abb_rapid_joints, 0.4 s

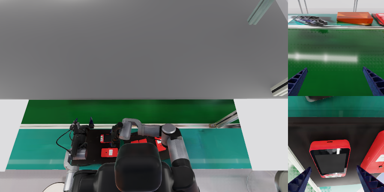R joints -70 -12 72 -80 -64 56 80, 287 195 73, -2 43 -90, -100 0 2, 80. L joints 14 30 4 -102 24 6 82, 436 399 118, 96 4 -26, 4 -100 0, 103. Camera 58 -42 1281, 43 -2 -90, -4 -100 0
T_ROB_R: MoveAbsJ [-69.7,-12.2,72.1,-80.4,-64.0,55.8,80.3], vmax, fine, tool0;
T_ROB_R: g_MoveTo 80.0;
T_ROB_L: MoveAbsJ [14.1,30.4,4.2,-101.6,23.9,6.4,82.2], vmax, fine, tool0;
T_ROB_L: g_MoveTo 103.4;

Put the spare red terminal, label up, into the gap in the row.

T_ROB_R: MoveAbsJ [-68.1,-15.1,76.5,-102.8,-51.0,63.6,102.4], vmax, fine, tool0;
T_ROB_R: g_MoveTo 87.8;
